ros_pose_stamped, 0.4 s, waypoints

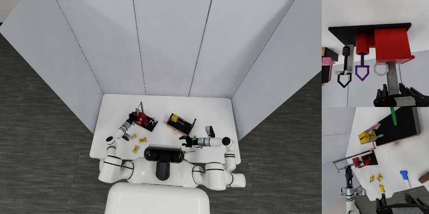R 272 -129 203, 17 78 -61, -51 -46 -73, 51. L 500 227 149, 86 -42 -29, 44 90 0, 34. Camera -151 -2 1458, 48 3 -88, 7 -100 0
right_pose: {position: {x: 0.2725, y: -0.1287, z: 0.2025}, orientation: {x: -0.852, y: 0.277, z: 0.045, w: 0.441}}
right_gripper: {position: 0.0513}
left_pose: {position: {x: 0.4996, y: 0.2272, z: 0.1485}, orientation: {x: 0.179, y: 0.783, z: -0.134, w: 0.581}}
left_gripper: {position: 0.0340}

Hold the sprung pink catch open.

right_pose: {position: {x: 0.3774, y: -0.1183, z: 0.1872}, orientation: {x: -0.731, y: 0.581, z: 0.124, w: 0.335}}
right_gripper: {position: 0.0517}
left_pose: {position: {x: 0.4772, y: 0.2355, z: 0.1559}, orientation: {x: 0.182, y: 0.786, z: -0.136, w: 0.576}}
left_gripper: {position: 0.0354}
